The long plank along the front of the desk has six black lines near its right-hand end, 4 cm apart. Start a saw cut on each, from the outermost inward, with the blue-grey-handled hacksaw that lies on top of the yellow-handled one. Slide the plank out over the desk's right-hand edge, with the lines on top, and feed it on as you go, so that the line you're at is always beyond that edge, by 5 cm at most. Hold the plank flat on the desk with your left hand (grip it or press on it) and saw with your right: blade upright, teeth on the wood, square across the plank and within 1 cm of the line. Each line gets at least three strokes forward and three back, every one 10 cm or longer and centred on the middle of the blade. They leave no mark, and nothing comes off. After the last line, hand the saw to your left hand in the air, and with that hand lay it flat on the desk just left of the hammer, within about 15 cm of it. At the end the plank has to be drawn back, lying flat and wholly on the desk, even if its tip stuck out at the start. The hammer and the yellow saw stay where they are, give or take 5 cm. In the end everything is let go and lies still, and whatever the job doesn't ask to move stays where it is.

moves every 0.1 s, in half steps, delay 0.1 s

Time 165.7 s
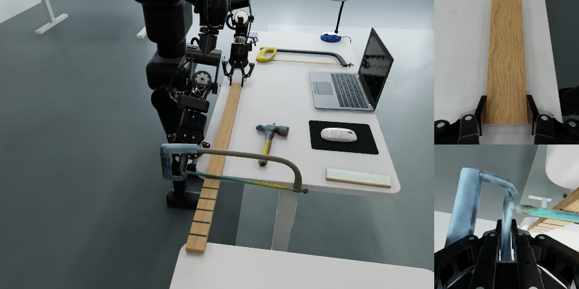C539 R472663422478559423598516485014e498572500 L520673557490579439599500483046e519578642

R335494522
R341490521499506506490
R379488515499504506490
R438490505
R467490498497504505490
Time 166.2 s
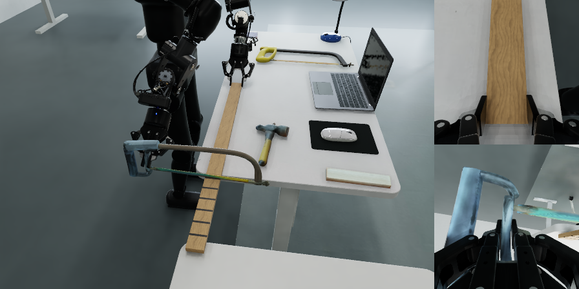C539 R445663427477560423597517484015e494576495 L520673557490579439599500483046e519578642

R489492496
R491492495
R491492495
R491492495
R491494495
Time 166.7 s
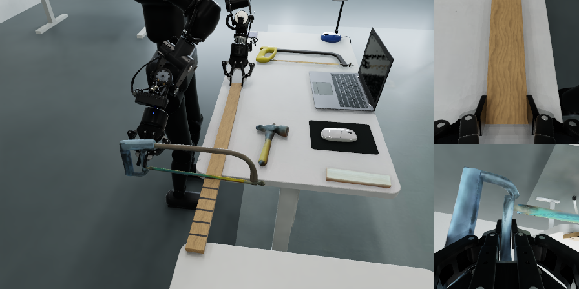C539 R444663426476559423597517483015e493577494 L520673557490579439599500483046e519578642

R493496497
R495496497
hold
hold
hold
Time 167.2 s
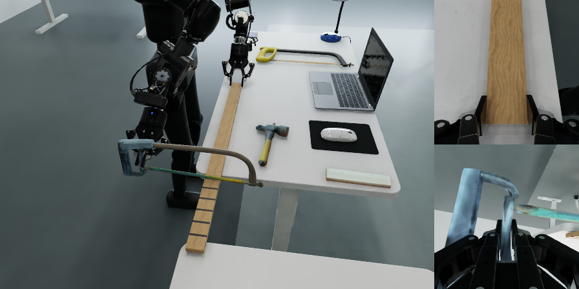C539 R443662426475558423597518483015e494576494 L520673557490579439599500483046e519578642

hold
R502490500 L500492500
R502478500 L500486500
R526464496 L503488504
R547456492e535460524 L506494509
R578456484e540452532 L508498525
R595462484 L511500539
